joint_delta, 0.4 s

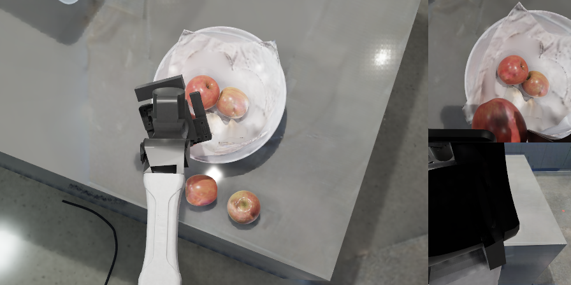R joints 19 107 107 -56 1 -16, 426 132 200, 54 17 -83, 52 -84 17, 71. Camera 169 -31 1301, 23 8 -97, 35 -94 0

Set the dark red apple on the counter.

R548311304616489612482
